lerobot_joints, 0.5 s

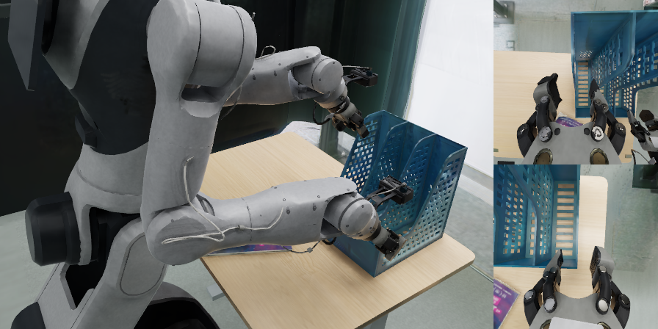R joints -97 -88 102 -102 -87 -13 41, 409 -301 97, 70 3 -71, 5 -100 0, 54. L joints 56 -110 -56 -74 103 40 -69, 521 -48 248, 65 3 -76, 5 -100 0, 54. Camera -245 -775 762, 43 73 -52, 86 -51 0
{"right_j1.pos": -97.3, "right_j2.pos": -87.9, "right_j3.pos": 102.0, "right_j4.pos": -101.7, "right_j5.pos": -86.7, "right_j6.pos": -13.3, "right_j7.pos": 40.7, "right_grip.pos": 45, "left_j1.pos": 55.7, "left_j2.pos": -110.1, "left_j3.pos": -55.6, "left_j4.pos": -74.2, "left_j5.pos": 102.7, "left_j6.pos": 39.9, "left_j7.pos": -69.0, "left_grip.pos": 45}

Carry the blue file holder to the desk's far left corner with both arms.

{"right_j1.pos": -89.1, "right_j2.pos": -86.6, "right_j3.pos": 100.2, "right_j4.pos": -87.9, "right_j5.pos": -88.3, "right_j6.pos": -13.1, "right_j7.pos": 35.2, "right_grip.pos": 12, "left_j1.pos": 51.5, "left_j2.pos": -109.8, "left_j3.pos": -57.0, "left_j4.pos": -62.9, "left_j5.pos": 93.7, "left_j6.pos": 40.8, "left_j7.pos": -59.1, "left_grip.pos": 11}
